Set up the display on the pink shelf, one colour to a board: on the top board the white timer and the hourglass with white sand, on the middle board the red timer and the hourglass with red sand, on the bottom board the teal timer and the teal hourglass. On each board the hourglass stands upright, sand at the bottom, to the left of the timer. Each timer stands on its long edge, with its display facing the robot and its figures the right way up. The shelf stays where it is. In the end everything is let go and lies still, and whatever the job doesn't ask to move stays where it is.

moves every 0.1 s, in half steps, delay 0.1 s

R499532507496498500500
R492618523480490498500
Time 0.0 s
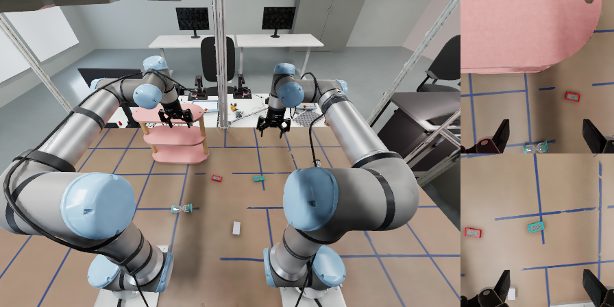C547 R547642413499600494600501491087 L438634423506599514600495494088

R487736531462478496500
R487720527464480497500
R482804514451472497500
R486736504462478498500
R484794478454472498500
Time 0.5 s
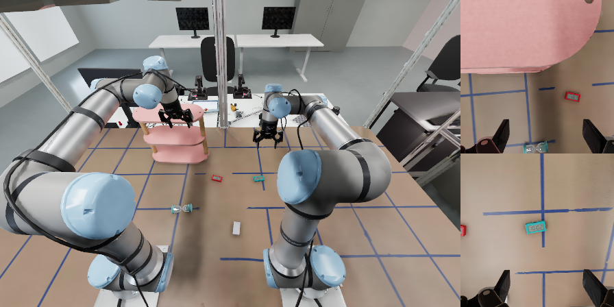C547 R545670417501598478600499500087 L438634423506599514600495494088

R487724475464480497500
R488748455459476500500
R490714450465480499500
R493660457472484501500
R496606469483490501500
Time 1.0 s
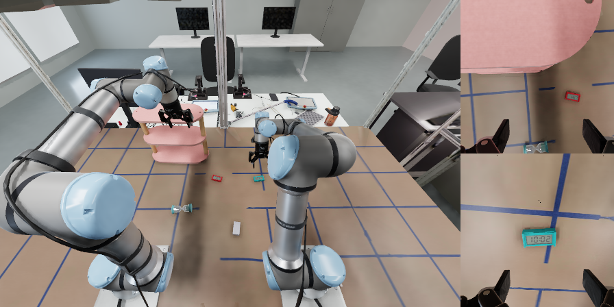C547 R543707413505591459599499512087 L438634423506599514600495494088

R497558482489494500500
R498530490
R500514496
R499508498
hold
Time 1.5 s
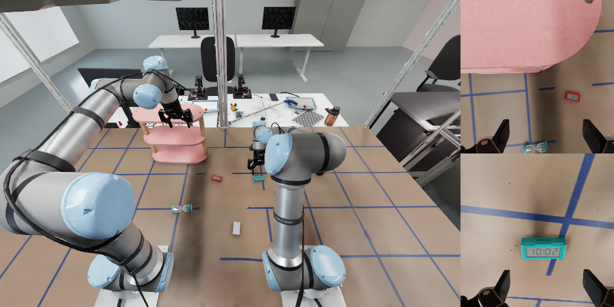C547 R543717410507588453599500515087 L438634423506599514600495494088

hold
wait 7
R500510500
R500522500
R498530501
R499538498500500500495
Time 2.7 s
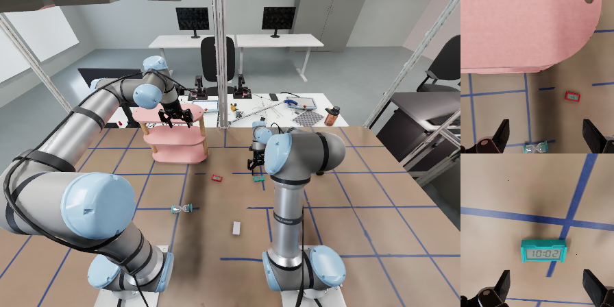C547 R543718410507588454599500515087 L438634423506599514600495494088

R498542496500500500495
R498540496500500500492
R498536496
R498530496
R498524496
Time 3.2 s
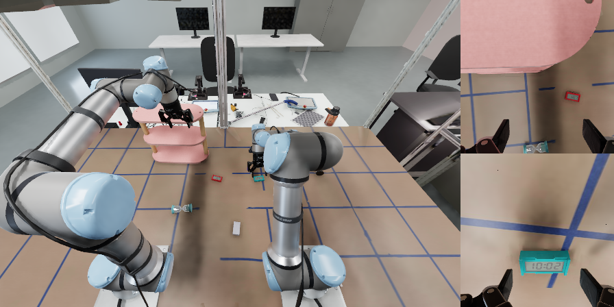C547 R543723411507589454599500515081 L438634423506599514600495494088

R498518496498500501460
R498514496498500501460
R498510496498500501460
R498508496
R498484496500500500460
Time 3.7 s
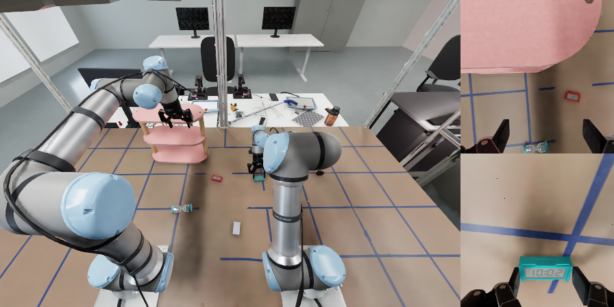C547 R543725411507589454599500515062 L438634423506599514600495494088

R498462496500500500460
R475444491509498496460
R450430488521496493460
R417416482536494492490
R392408474547492489490
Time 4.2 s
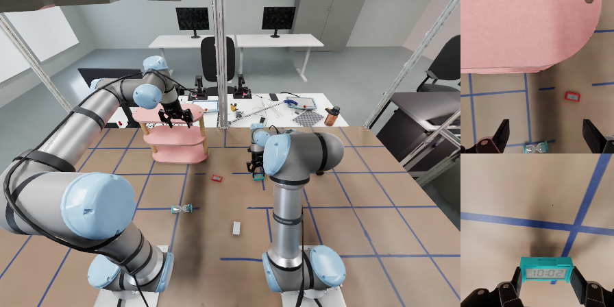C547 R539718410509591459599498516062 L438634423506599514600495494088

R373400470555490486490
R361394469559488486490
R356392467563488485490
R390416474547490489490
R390416474549490488490
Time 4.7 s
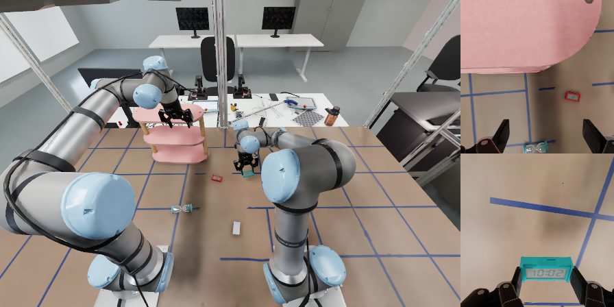C547 R519703406517598487597485520062 L438634423506599514600495494088

R387414473549490488490
R374406472556490488490
R381412474551490487490
R392420475546492490490
R425442481532494493490
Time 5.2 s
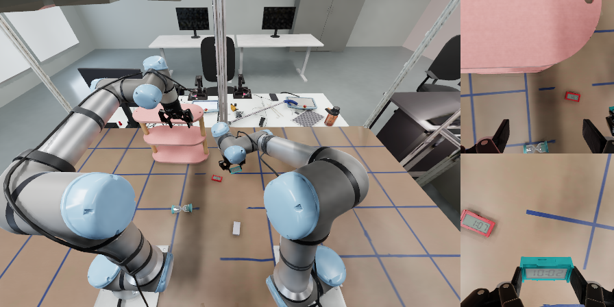C547 R504692403523597511595475519062 L438634423506599514600495494088

R453462487520496496490
R474478494513498499490
R488488496506500500490
R493494499
R497496499
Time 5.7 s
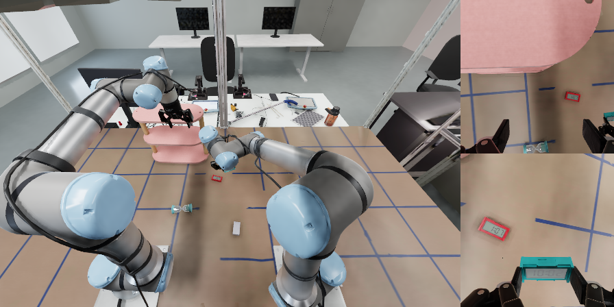C547 R496686401525594522594471518062 L438634423506599514600495494088

hold
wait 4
R497502508502500499490
R478506526507498501490
R454510556516498502490
R422520589526496504490
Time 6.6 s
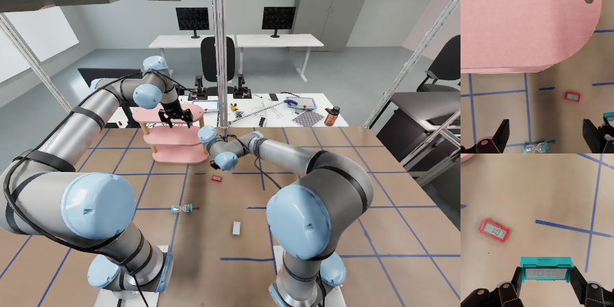C547 R495686402525594523594471518062 L438634423506599514600495494088

R389526620536496509490
R360534643546496511490
R333540656554496515490
R312548658560498519490
R299554653566498523490
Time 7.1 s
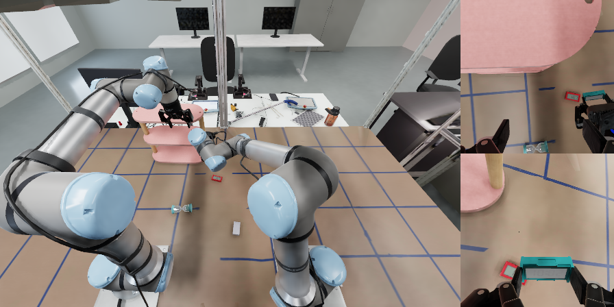C547 R478689420520589542595472514062 L438634423506599514600495494088

R293560638567500526490
R295566616568502528490
R304572592565502531490
R317574565561504533490
R337576541557504533490
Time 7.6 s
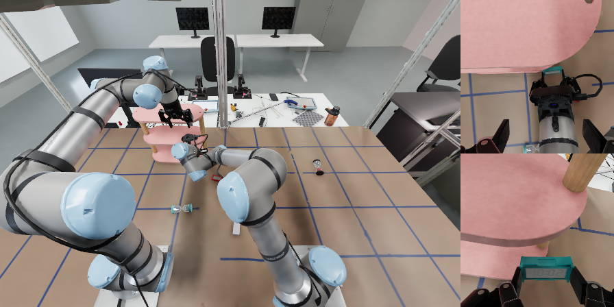C547 R448698440509571570598481506062 L438634423506599514600495494088

R361574521550504531490
R388568506544504527490
R414560497533504523490
R440546492525504518490
R464532491515502511490
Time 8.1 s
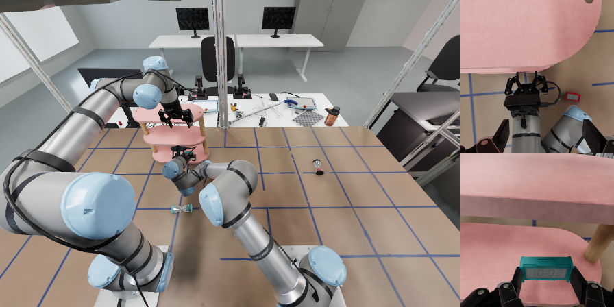C547 R426708444501550586600497500062 L438634423506599514600495494088

R480522493509502507490
R490514496
R495510498
R497508499
R499506498
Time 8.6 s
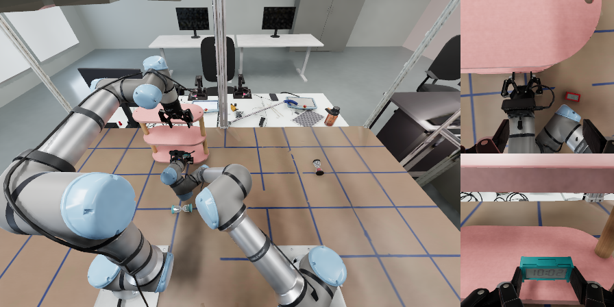C547 R424710444501547588600500500062 L438634423506599514600495494088

R499506498
hold
hold
hold
hold
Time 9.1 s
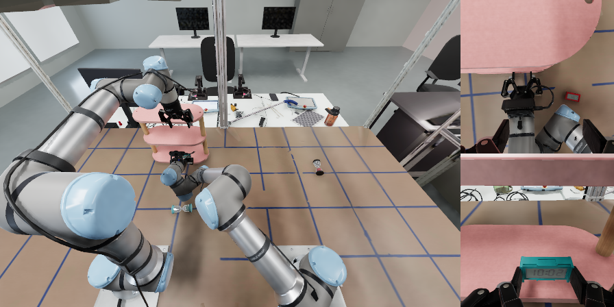C547 R424711443501547588600500499062 L438634423506599514600495494088

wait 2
R498502512
R497504523
R497504523
R497512529
R497516534
R497524529
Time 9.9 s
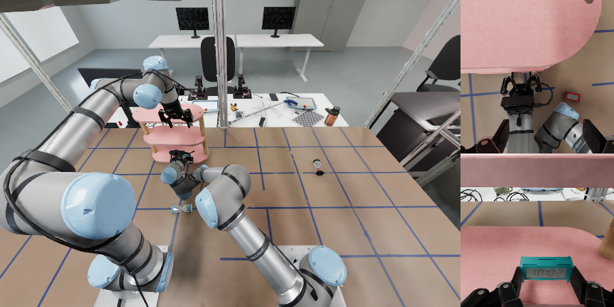C547 R423711446500547588600500499062 L438634423506599514600495494088

R497530523
R498530516
R499530509
R500524506
R502520504
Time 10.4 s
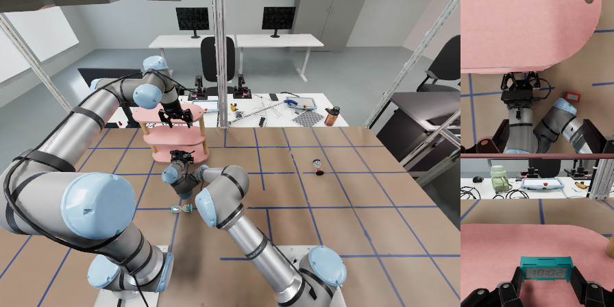C547 R423716449501547588600500499062 L438634423506599514600495494088

R502514504500500500526
R501510502500500500526
R501506502500500500526
R501502502500500500526
R501492491500500500524
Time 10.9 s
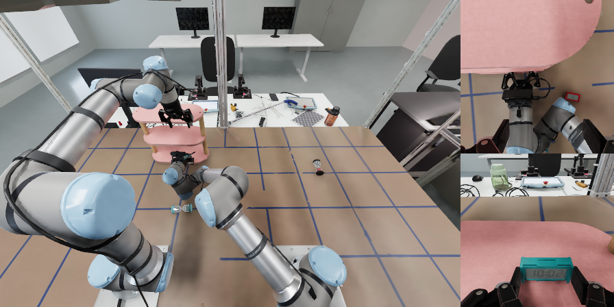C547 R423717449501547588600500499072 L438634423506599514600495494088

R502484478500500500507
R501460445
R499436414
R500424405496494495500
R500418405493490488500
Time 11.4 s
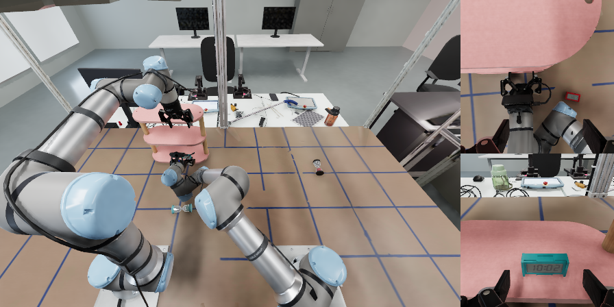C547 R423714444501547588600500500087 L438634423506599514600495494088

R502412402487484479500
R503406397484480472500
R502402391481476469500
R503398386479474465500
R503398382479472465500
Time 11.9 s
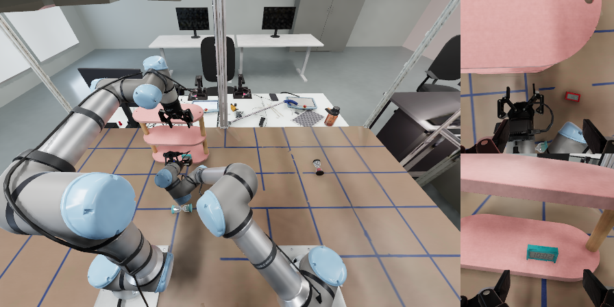C547 R423699427499554584599488509087 L438634423506599514600495494088

R504398379478472464500
R505410392480476467500
R504424405482480473500
R505446433488486481500
R504466457493490488500
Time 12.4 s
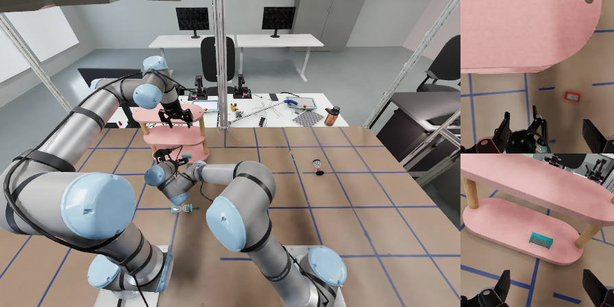C547 R423687413498562579594474523087 L438634423506599514600495494088

R503480475495494493500
R501490487
R501494491
R500496496
R500498496
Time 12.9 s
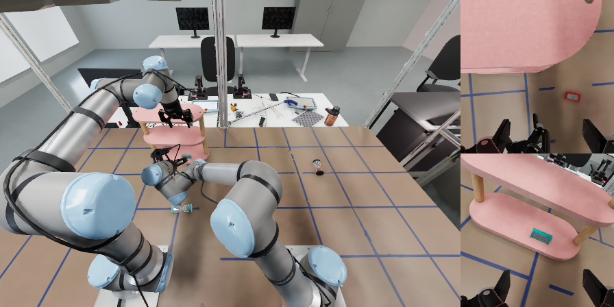C547 R423684409498564577592471526087 L438634423506599514600495494088

hold
hold
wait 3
R497504499498498496500
R494516490493490488500
R488534477485480474500
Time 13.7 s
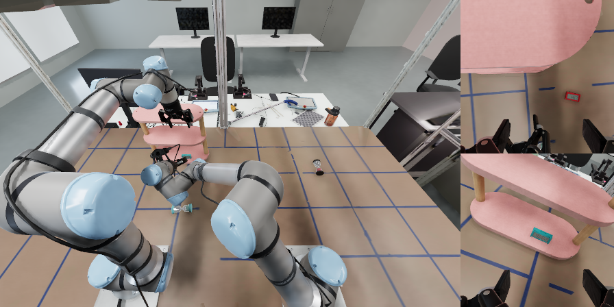C547 R424684408498564577592471527087 L438634423506599514600495494088

R481556458474466459500
R477576438462450444500
R478594416450438432500
R484602394440426423500
R495606374431416418500
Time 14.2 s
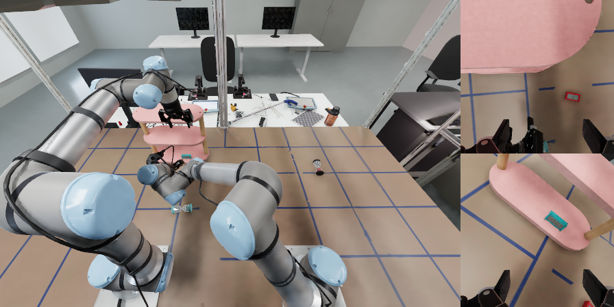C547 R421692401500575566576457549087 L438634423506599514600495494088

R507602356427410418500
R520592344421408420500
R532578337419410425500
R540562336419414434500
R546544345422422443500
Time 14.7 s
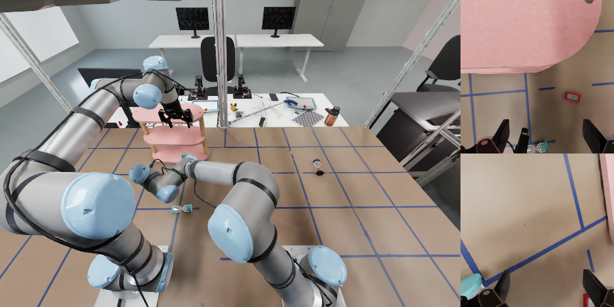C547 R423708377515594532519465592087 L438634423506599514600495494088

R546530360429432454500
R540518384440446464500
R531510413454460473500
R520504444472474484500
R510502468483486490500
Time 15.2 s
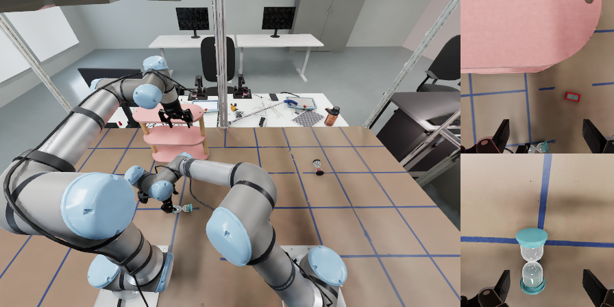C547 R429712359529595508486496599087 L438634423506599514600495494088

R504502483491492495500
R501502493
hold
hold
hold
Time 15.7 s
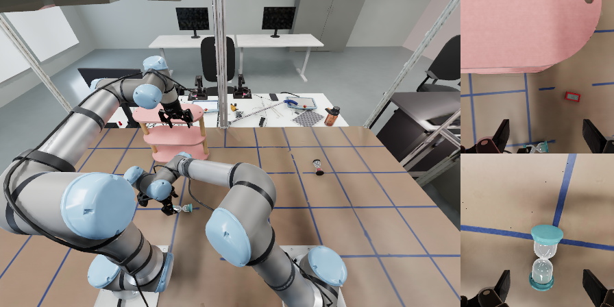C547 R429712357531595505482500598087 L438634423506599514600495494088

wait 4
R500512500500504500500
R500524500500506500500
R498532501500508500500
R499538503500510500492
R501544502500510500492
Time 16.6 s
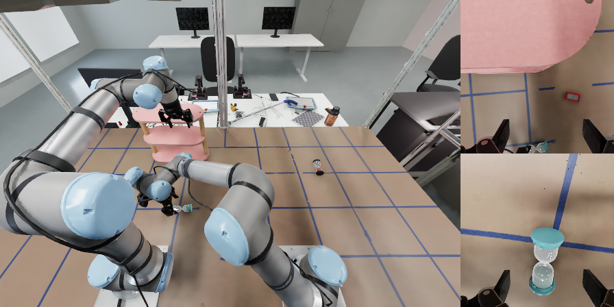C547 R429714357531595505484500599087 L438634423506599514600495494088

R501544502500510500492
R501544502500508500490
R501542502500506500490
R501538502500504500483
R501534502500504500483
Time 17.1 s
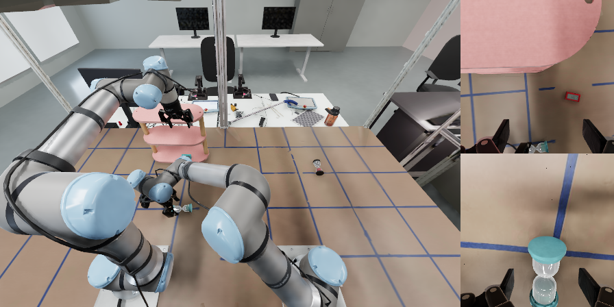C547 R429720357531595504488500599078 L438634423506599514600495494088

R503526501500502500484
R503522501500502500490
R503516501500502500460
R503510501500500500460
R503508501500500500460
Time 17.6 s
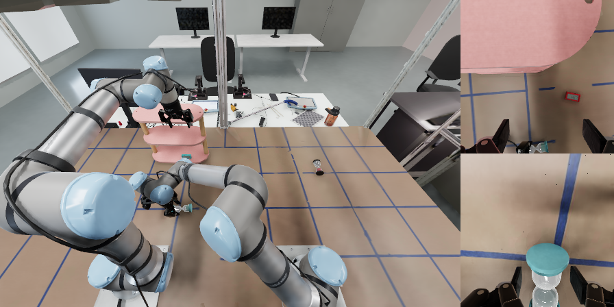C547 R428724357531595503489500599062 L438634423506599514600495494088

R503504501500500500460
R503482501500500500460
R503458501500500500465
R484440518508506503465
R461424536515512509465
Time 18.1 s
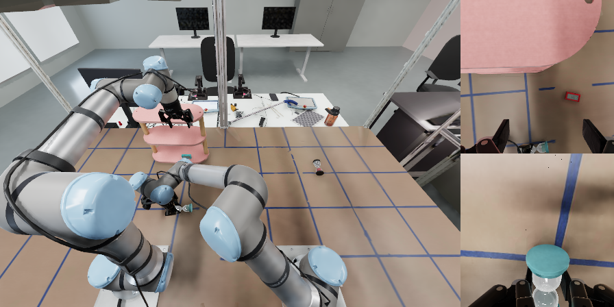C547 R429723357531595503489500599035 L438634423506599514600495494088

R433412558526518515490
R412402575534524520490
R397396586540526524490
R389394594543528525490
R399406585540526523490
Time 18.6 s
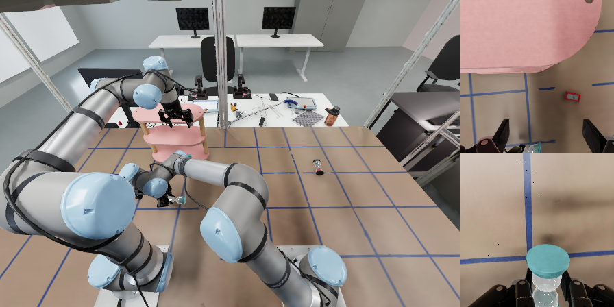C547 R419710366524596513499487599035 L438634423506599514600495494088

R412416575534522520490
R439440551524516516490
R462462533515510511490
R479478517509506505490
R489488509505504502490
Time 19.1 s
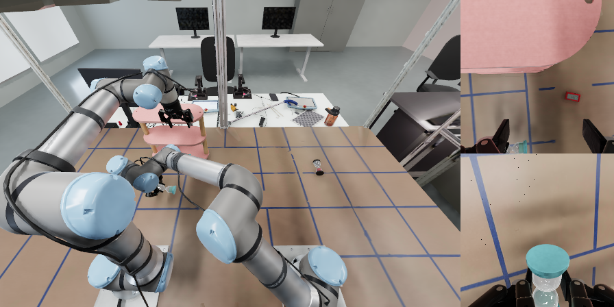C547 R407699376517595527512471595035 L438634423506599514600495494088

R495494504
R498496501
hold
hold
hold
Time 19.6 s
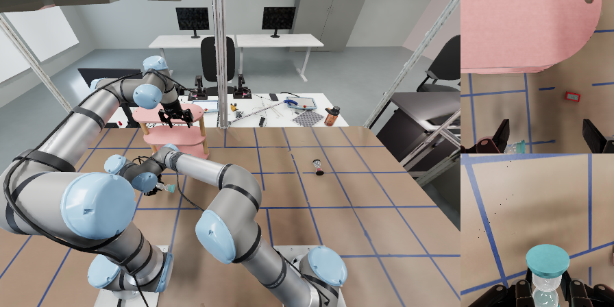C547 R406698377517595528513470594035 L438634423506599514600495494088

hold
R496504506501500502490
R484506528508506508490
R464512560517514515490
R442514600530524526490
R424514640543536536490
R411514671554546547490
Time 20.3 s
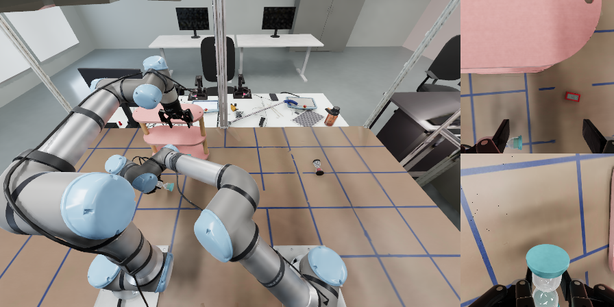C547 R402699383513593533519465592035 L438634423506599514600495494088

R408510696563556558490
R412504710570562569490
R426498717573568576490
R444490714576572583490
R467486702574574589490
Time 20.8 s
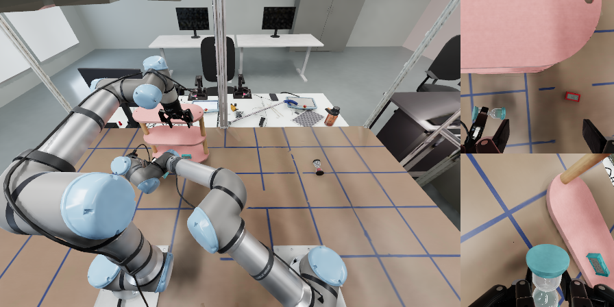C547 R387701415499577563560450562035 L438634423506599514600495494088

R493482682573574593490
R517482660569572593490
R537484636564566591490
R552488610557560585490
R558492587549550577490
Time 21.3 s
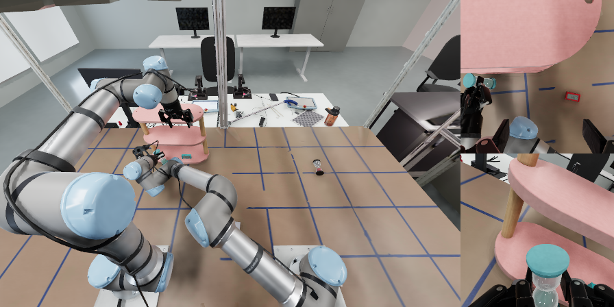C547 R387699438497551586593469521035 L438634423506599514600495494088

R557496563541540563490
R545498542530530546490
R532500526519518531490
R520500516511510517490
R513500510506506510490
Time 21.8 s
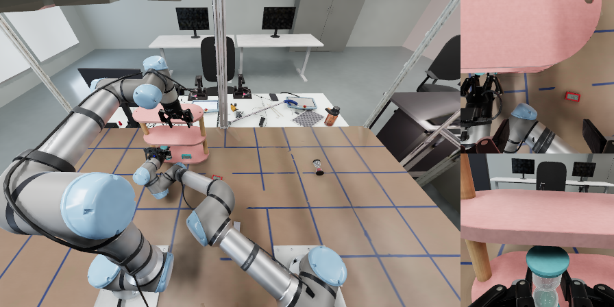C547 R394698447502533595600497499035 L438634423506599514600495494088

R507500506502504506490
R504500505
R503500503
hold
hold
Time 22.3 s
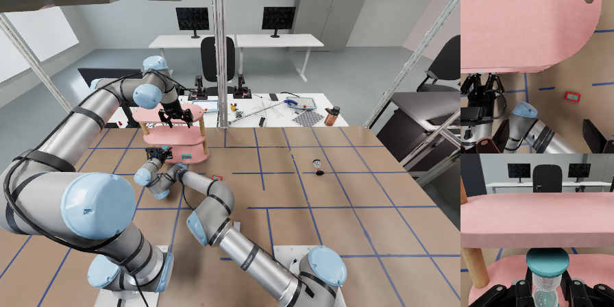C547 R395698448503531595600501496035 L438634423506599514600495494088

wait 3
R498502512
R498504522
R497502523
R497510529
R497516534
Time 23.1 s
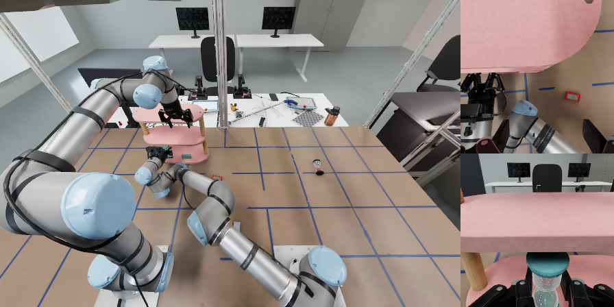C547 R395698450504531595600500496035 L438634423506599514600495494088

R498514527
R498520522
R500524515
R499526509
R500528504
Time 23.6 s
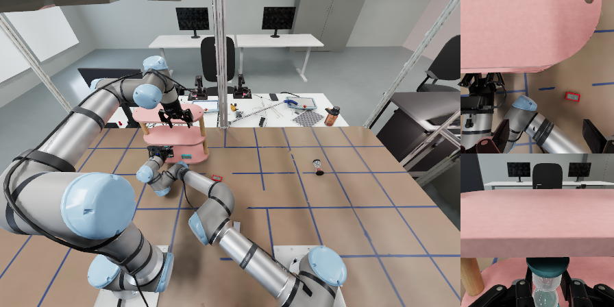C547 R395701454504531595600500496035 L438634423506599514600495494088

R499524503
R498520501
R498514501500500500540
R498510501500500500540
R500506500500500500540
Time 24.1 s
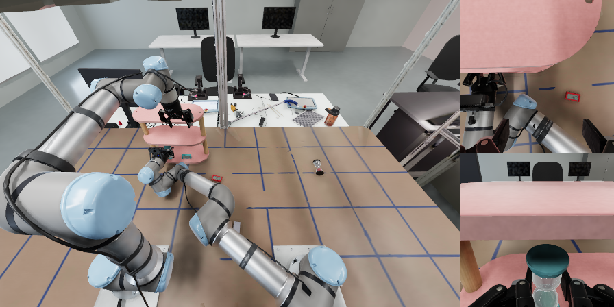C547 R395704454504531595600500496035 L438634423506599514600495494088

R500504500500500500540
R499494487500500500540
R499484477500500500531
R498464449500500500517
R495442424503500501513
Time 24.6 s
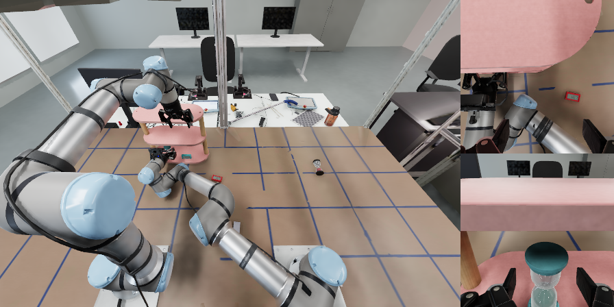C547 R395705453504532595600499496078 L438634423506599514600495494088

R495428405503500501507
R495422394
R495418389
R496416387
R496434413
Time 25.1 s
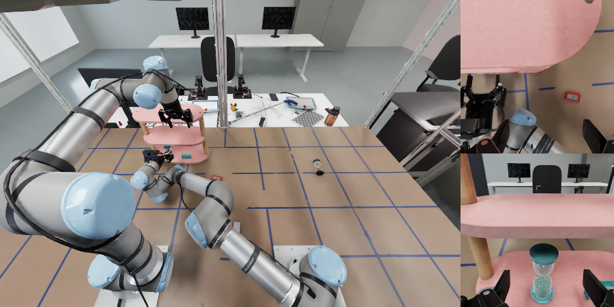C547 R394695440504531595600499496087 L438634423506599514600495494088

R498454438
R498472464
R499484481
R498488490
R498492494
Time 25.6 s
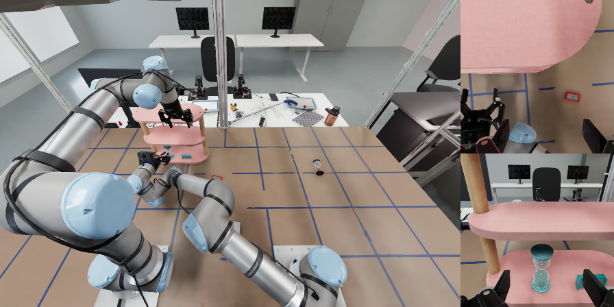C547 R394689431504531595600499496087 L438634423506599514600495494088

R498494496
R499496498
hold
hold
hold
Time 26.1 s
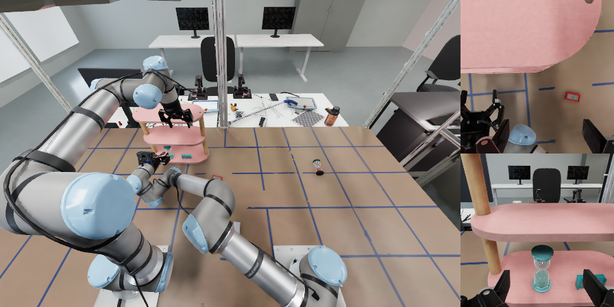C547 R394688431504531595600500496087 L438634423506599514600495494088

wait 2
R502500504497500499500
R507500506495498498500
R517498510490496498500
R530496514485496495500
R544496517481494495500
R561496516475494493500
R581498512468492491500
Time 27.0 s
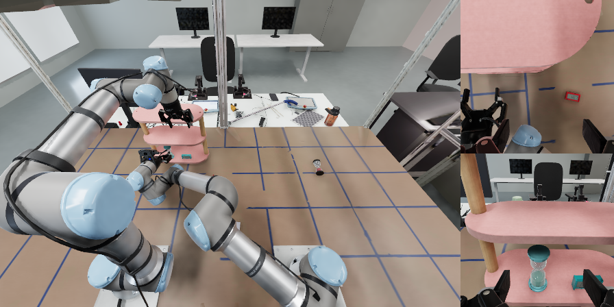C547 R397687432502537593600498498087 L438634423506599514600495494088

R603502503462492492500
R625508489457492490500
R647516469451492492500
R671524447447494492500
R692534420441496494500
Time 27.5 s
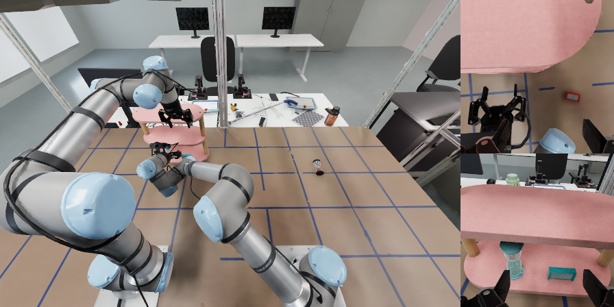C547 R414688431501555583600493504087 L438634423506599514600495494088

R710542391438498496500
R724552362436502496500
R677542383450502499500
R683548361448504500500
R688554338446506501500
